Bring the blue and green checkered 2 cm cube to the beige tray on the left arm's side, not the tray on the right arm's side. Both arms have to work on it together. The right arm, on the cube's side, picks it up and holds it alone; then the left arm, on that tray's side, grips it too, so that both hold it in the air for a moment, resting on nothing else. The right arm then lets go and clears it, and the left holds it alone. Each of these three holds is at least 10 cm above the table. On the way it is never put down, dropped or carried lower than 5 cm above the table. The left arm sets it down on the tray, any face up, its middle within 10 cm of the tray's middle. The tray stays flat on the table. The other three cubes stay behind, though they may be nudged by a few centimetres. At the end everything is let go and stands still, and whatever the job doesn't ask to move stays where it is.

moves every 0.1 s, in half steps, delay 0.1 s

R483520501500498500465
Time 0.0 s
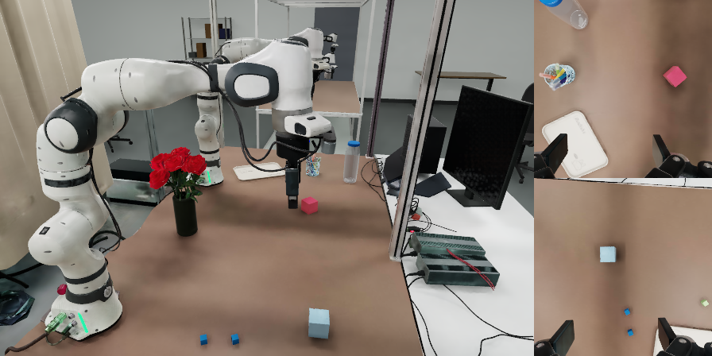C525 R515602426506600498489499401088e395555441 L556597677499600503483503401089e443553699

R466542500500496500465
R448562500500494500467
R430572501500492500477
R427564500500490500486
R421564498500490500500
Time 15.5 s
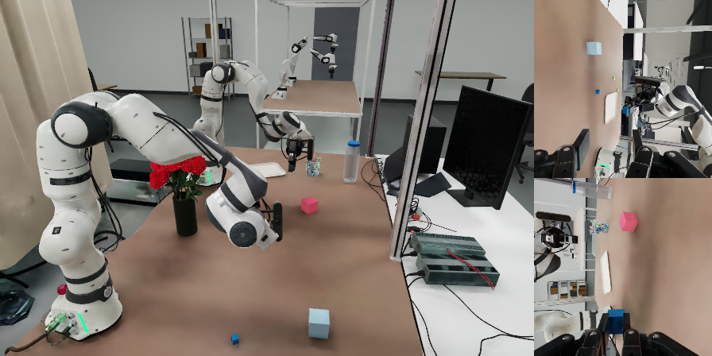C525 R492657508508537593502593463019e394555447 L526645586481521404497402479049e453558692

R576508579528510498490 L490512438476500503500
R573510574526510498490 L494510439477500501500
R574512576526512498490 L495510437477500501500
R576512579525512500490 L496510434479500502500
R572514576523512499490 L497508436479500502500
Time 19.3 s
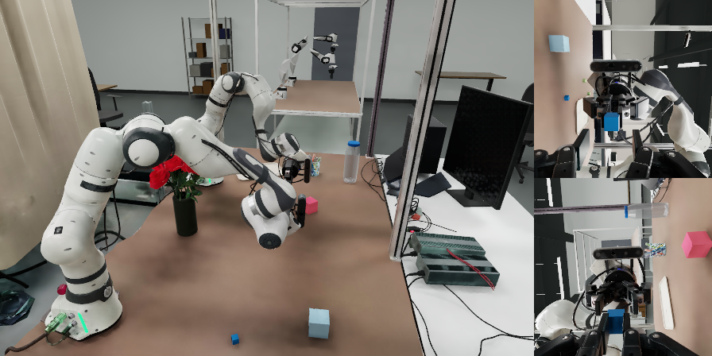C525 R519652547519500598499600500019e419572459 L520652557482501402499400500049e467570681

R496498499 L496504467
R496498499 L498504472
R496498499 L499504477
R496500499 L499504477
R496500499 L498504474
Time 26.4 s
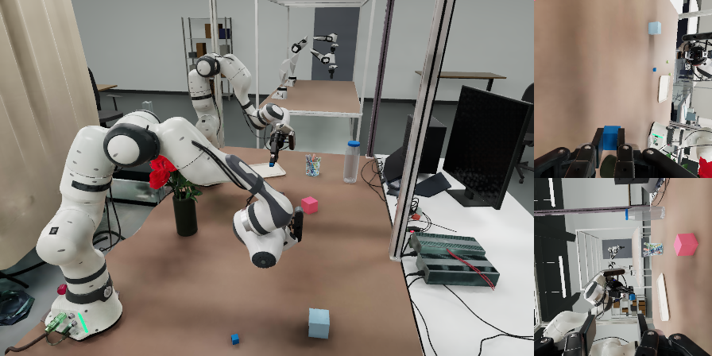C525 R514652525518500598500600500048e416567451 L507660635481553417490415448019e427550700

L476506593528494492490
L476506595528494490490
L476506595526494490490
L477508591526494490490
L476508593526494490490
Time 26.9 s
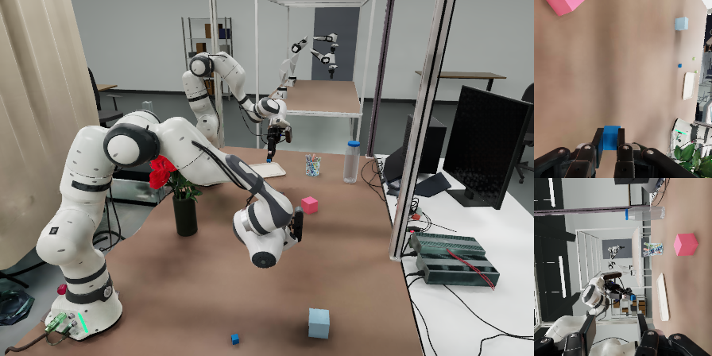C525 R514652525518500598500600500048e416567451 L503662652482565426487424436019e417549701

L478510594526496490490
L479510590526496490490
L479510592526496490490
L479512592526494490490
L480512588525494489490
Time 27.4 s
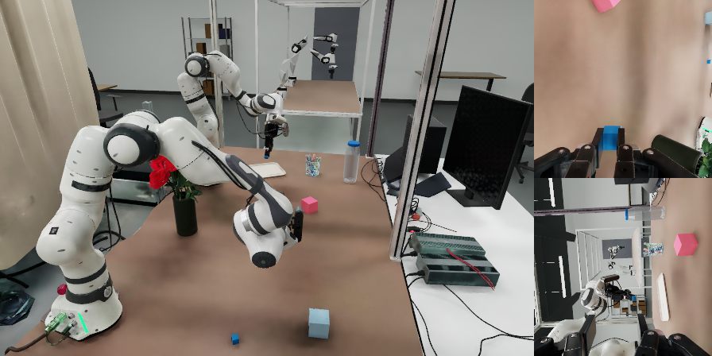C525 R514652525518500598500600500048e416567451 L500663670484576437485435426019e409549701

L482514589525496489490
L481516591526496490490
L483516587525496489490
L483518587525496489490
L482520589525496489490
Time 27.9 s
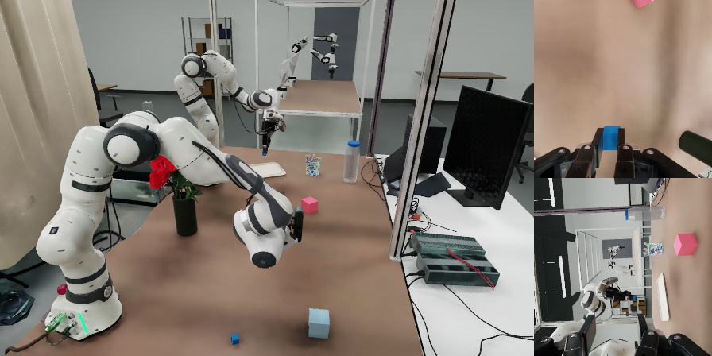C525 R514652525518500598500600500048e416567451 L498666687487585448484447417019e404550700

L481522584525498489490
L483524585525498489490
L483526587525498489490
L484526583523500488490
L483530585523500488490
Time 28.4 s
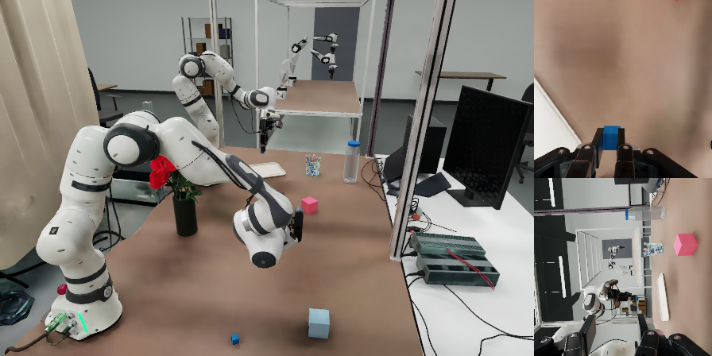C525 R514652525518500598500600500048e416567451 L495669704489592461484460410019e401551698

L483534585523502488490
L484534581521502488490
L485540579521502488490
L485544579521504488490
L486546575520504490490
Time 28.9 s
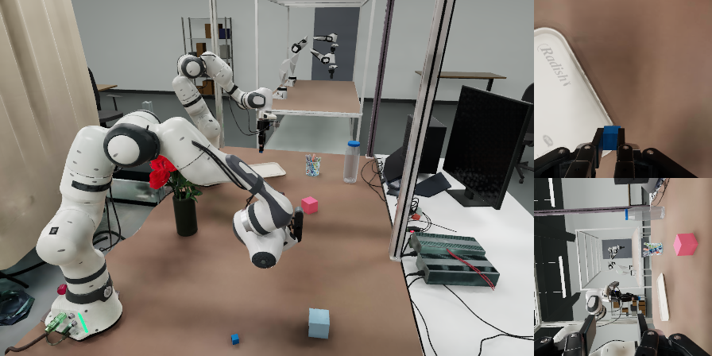C525 R514652525518500598500600500048e416568451 L492675721492596474484473405019e402551697

L486556575520504490490
L489562574520504492490
L488566570519504493490
L491574562519504493490
L492582558519504493490
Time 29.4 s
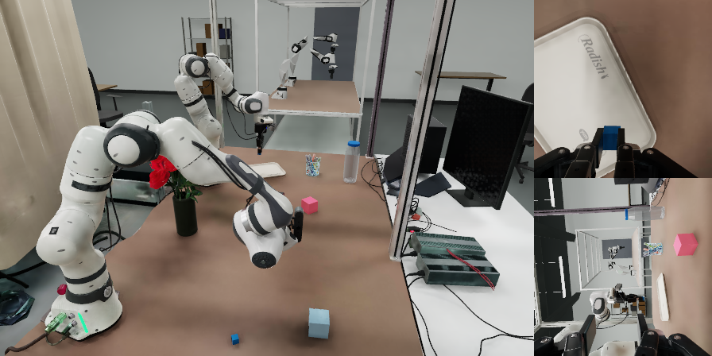C525 R514652525518500598500600500048e416568451 L490684735496599486483486402019e406550698

L492582550517504493490
L493592540516504495490
L494596532514504494490
L495594523514504496490
L496572511509504497490
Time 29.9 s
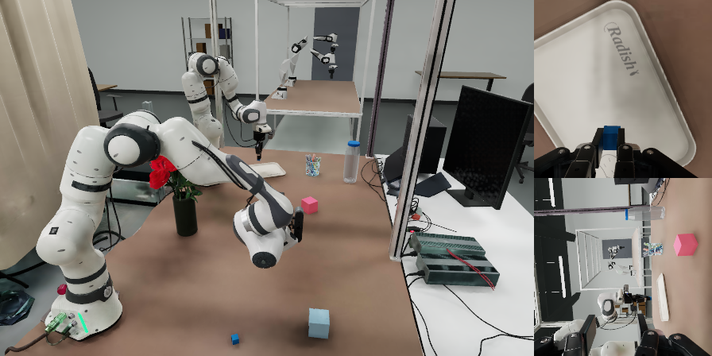C525 R514652525518500598500600500048e416568451 L488698744498600497482496402019e417549704

L501562504507502498490
L504554499
L505548497
L503544497
L503538497
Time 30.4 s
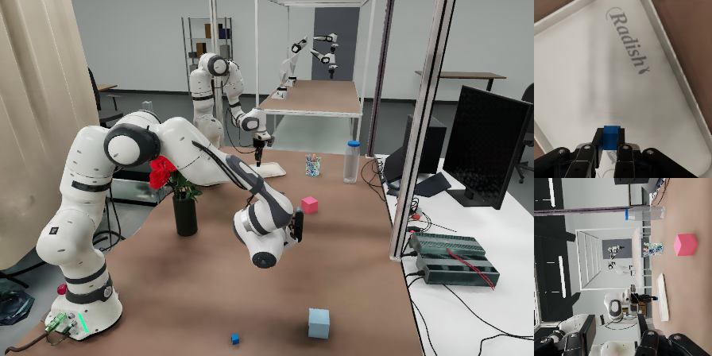C525 R514652525518500598500600500048e416568451 L488708745498600499481499402019e429550711

L504530499
L506526500
L508522501
L508522501
L509522499
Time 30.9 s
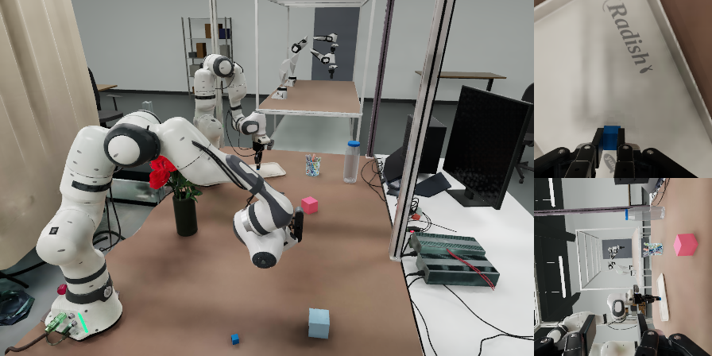C525 R514652525518500598500600500048e416568451 L487714745498600499481499402019e435552714

L509518499
L509512499
L509506499
L509504499
L509502499
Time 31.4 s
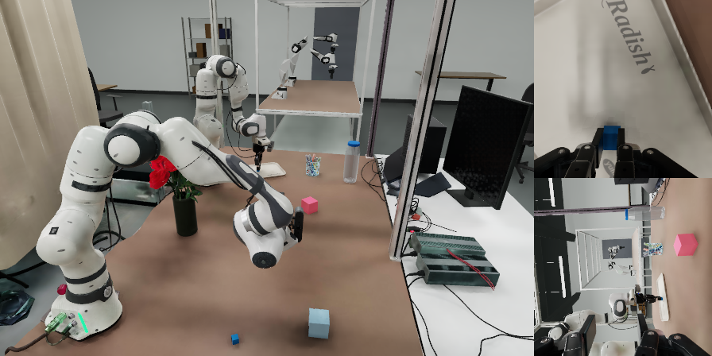C525 R514652525518500598500600500048e416568451 L487716745498600499481499402019e438553716

L505502497
hold
hold
hold
L496498499
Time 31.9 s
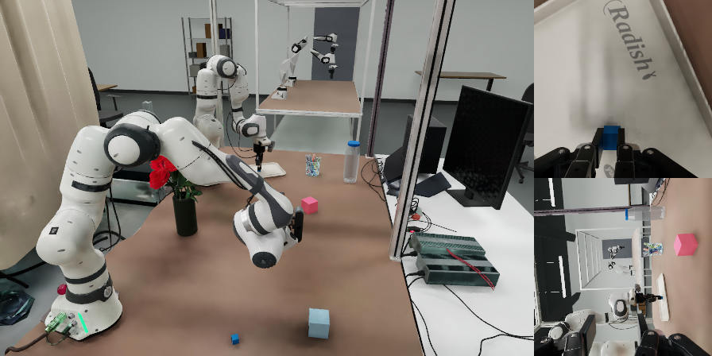C525 R514652525518500598500600500048e416568451 L489716745499600500481500402019e439553716

L496498499
hold
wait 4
L500496500500500500531
L500496500500500500531
L500496500500500500530
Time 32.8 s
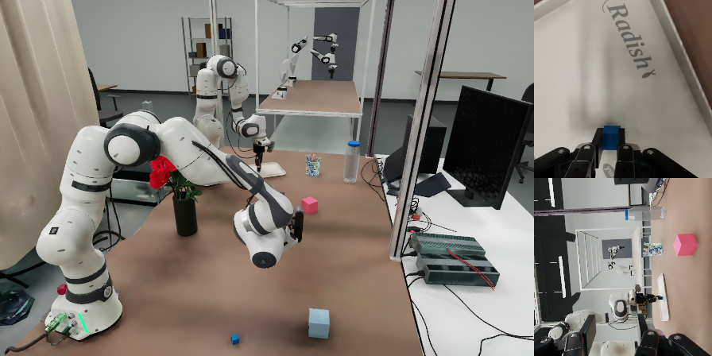C525 R514652525518500598500600500048e416568451 L488716745499600500481500402023e439553716

L500496500500500500521
L500478500500500500512
L498460499
L496428499
L495400496
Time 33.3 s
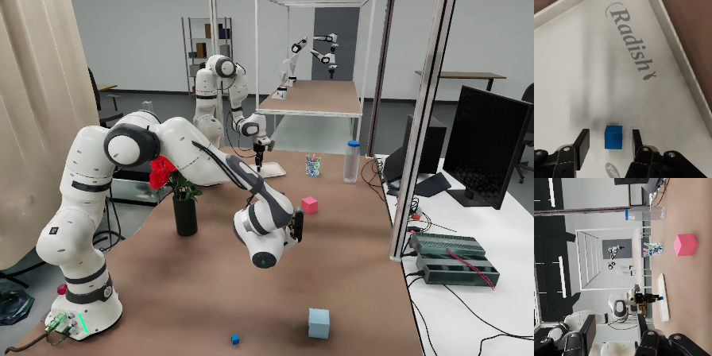C525 R514652525518500598499600500048e416568451 L489714746500600501481501402049e436552714

L493380496
L491368495
L489380494
L490394493
L490432493
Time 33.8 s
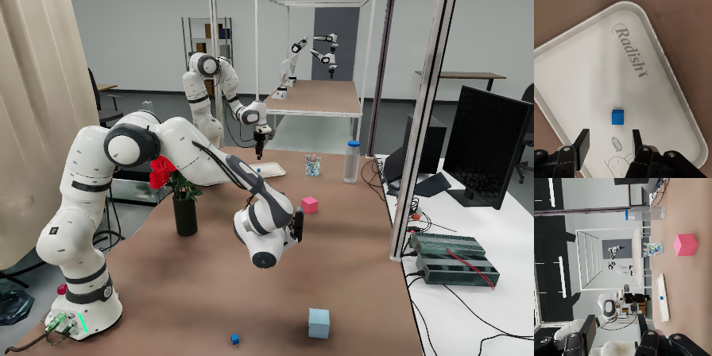C525 R514652525518500598499600500048e416568451 L489695746500600501481501402049e416549703

L490464493
L491486495
L492500493
L493502496
L493502496
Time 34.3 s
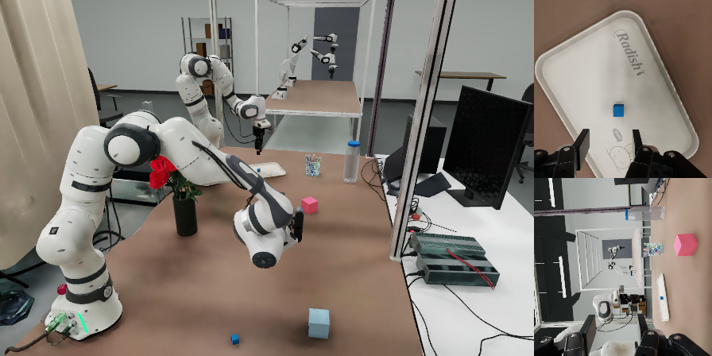C525 R514652525518500598499600500048e416568451 L489688746501600502481502402049e407550697

L497500497
hold
hold
L504498499
L506498500
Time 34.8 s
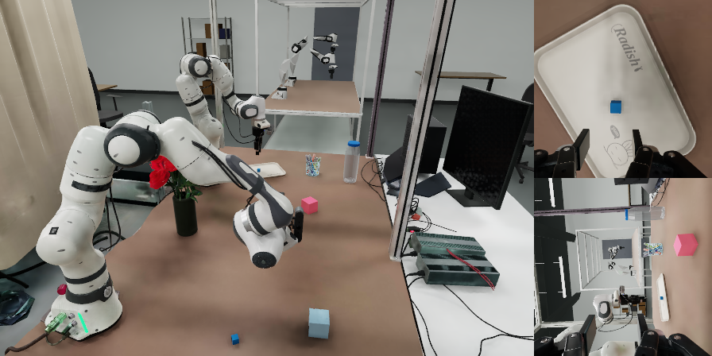C525 R514652525518500598499600500048e416568451 L487689745499600501481500402049e407550697

L506498500
L504500499
hold
hold
hold
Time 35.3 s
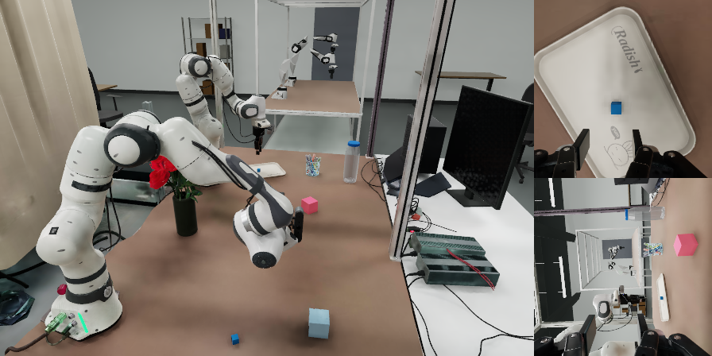C525 R514652525518500598499600500048e416568451 L488688745499600500481500402049e407550698

hold
hold
hold
hold
hold
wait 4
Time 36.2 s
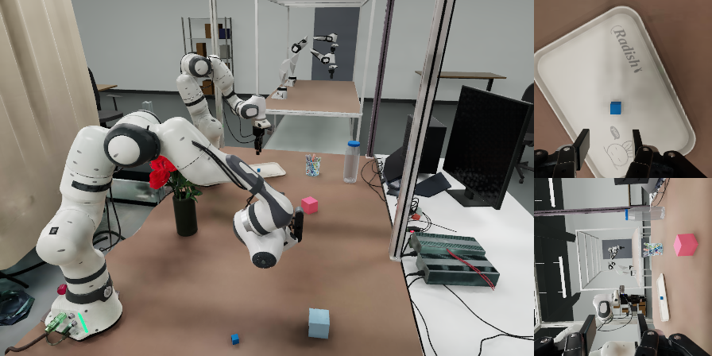C525 R514652525518500598499600500048e416568451 L488688745499600500481500402049e408550698

hold
hold
hold
hold
hold
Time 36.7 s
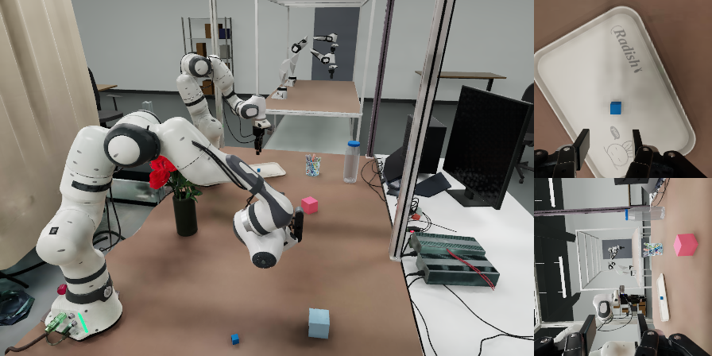C525 R514652525518500598499600500048e416568451 L488688745499600500481500402049e408550698

done
